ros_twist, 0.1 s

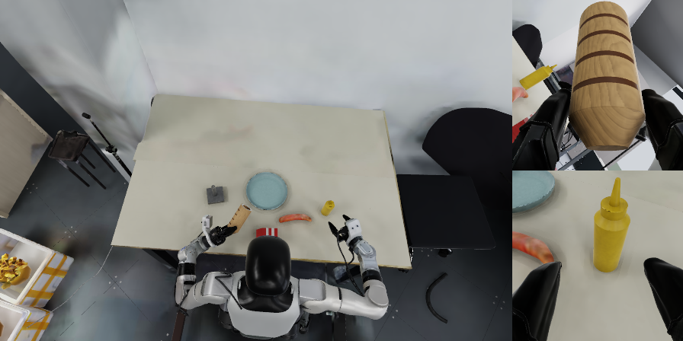R 291 -276 93, 81 44 -38, 48 -87 2, 62. L 225 118 146, 42 -82 40, -56 11 82, 48. Camera -95 42 1193, 47 1 -88, 7 -100 2

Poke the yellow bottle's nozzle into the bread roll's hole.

right_twist: {linear: {x: 0.007, y: -0.031, z: -0.001}, angular: {x: 0.12, y: -0.08, z: -0.15}}
right_gripper: {position: 0.061}
left_twist: {linear: {x: 0.000, y: 0.000, z: 0.000}, angular: {x: 0.00, y: 0.00, z: 0.00}}
left_gripper: {position: 0.046}
